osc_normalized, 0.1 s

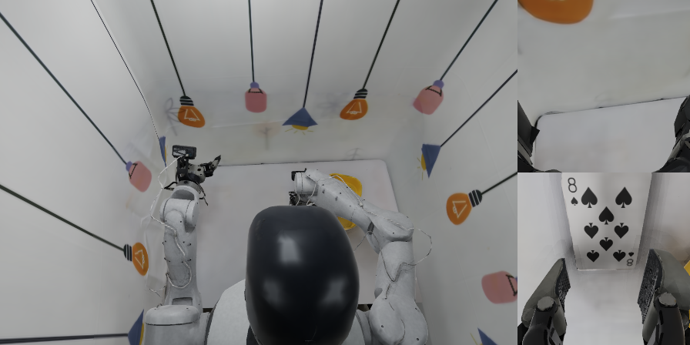R 469 -133 29, 3 -1 -100, 0 -100 1, 60. L 556 246 339, 95 -14 -26, -14 -99 2, 120. Camera 15 35 1258, 45 1 -89, -2 -100 -2

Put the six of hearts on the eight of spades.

[0.001, -0.017, 0.101, 0.000, 0.000, 0.000, 0.01, 0.000, 0.000, 0.000, 0.000, 0.000, 0.000, -1.00]
